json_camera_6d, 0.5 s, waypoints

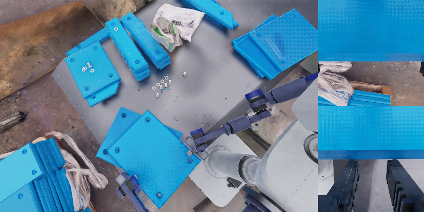R 217 279 1044, 3 27 96, -71 -67 21, 20. L -174 481 1011, 2 28 96, 72 66 -20, 78. Camera 1196, -1 -24 -97
{"right": {"position": [0.217, 0.279, 1.044], "rotation": [-0.701, 0.690, -0.178, -0.712, -0.670, 0.209], "gripper": 0.020}, "left": {"position": [-0.174, 0.481, 1.011], "rotation": [0.691, -0.698, 0.187, 0.723, 0.660, -0.205], "gripper": 0.078}}

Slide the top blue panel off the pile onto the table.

{"right": {"position": [0.226, 0.273, 1.048], "rotation": [-0.701, 0.692, -0.175, -0.713, -0.670, 0.207], "gripper": 0.021}, "left": {"position": [-0.163, 0.471, 1.012], "rotation": [0.686, -0.706, 0.176, 0.726, 0.654, -0.211], "gripper": 0.078}}
